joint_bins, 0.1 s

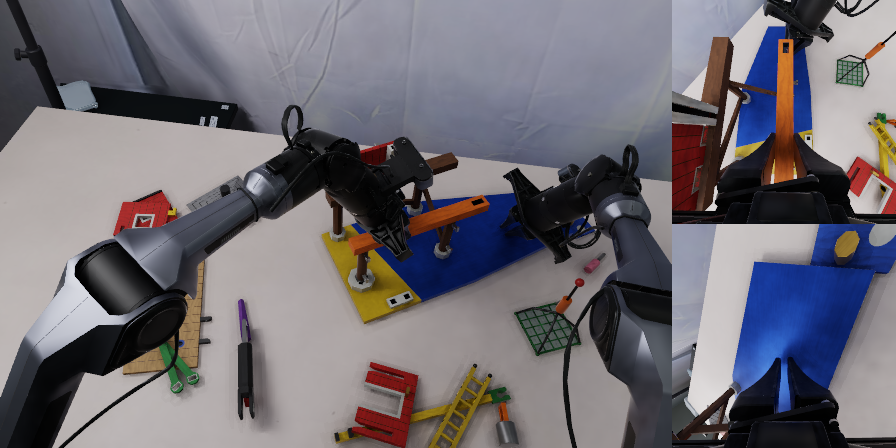R joints -4 148 -122 26 57 31, 566 -267 25, 30 33 -89, -67 -59 -44, 8. L joints -34 136 -122 -16 55 30, 454 -71 126, 27 -43 -86, -85 -52 0, 22. Camera -16 -55 734, 60 10 -79, 16 -99 0

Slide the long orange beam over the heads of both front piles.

128 128 128 128 128 128 21 128 128 128 129 127 128 0
